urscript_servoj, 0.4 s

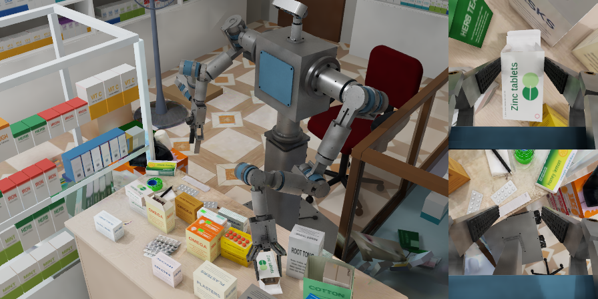R joints 150 -86 -123 -97 39 137 64, 375 -175 176, 14 -4 -99, -26 -97 0, 72. L joints -114 -93 103 -92 18 117 -67, 484 496 72, 5 32 -95, 89 -45 -11, 70. Camera 1203 1307 1322, -46 -69 -56, -83 55 0
servoj([2.6219, -1.5024, -2.1391, -1.6906, 0.6828, 2.3977, 1.1193]) # right
rq_move(59) # right
servoj([-1.9849, -1.6217, 1.7946, -1.6143, 0.3193, 2.0338, -1.1632]) # left
rq_move(65) # left

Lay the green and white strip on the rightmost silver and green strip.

rq_move(61) # right
servoj([-2.1091, -1.6307, 1.8330, -1.6956, 0.3134, 2.2142, -1.0817]) # left
rq_move(73) # left
